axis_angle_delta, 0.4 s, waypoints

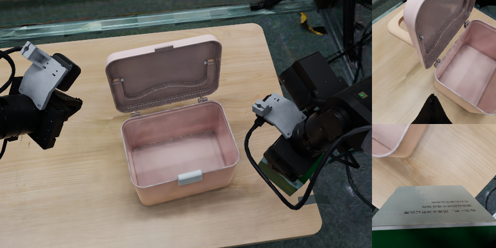R 323 -170 168, 20 13 -97, 62 -78 3, 67. L 413 183 272, 48 -58 -65, -76 -65 1, 0. Camera 56 51 802, 49 -7 -87, -14 -99 0

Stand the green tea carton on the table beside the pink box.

right position: 0.5 -0.4 -8.5; rotation: -0.20 0.21 -0.96 18.1; gripper: 6.3
left rotation: 0.30 -0.82 0.50 0.1
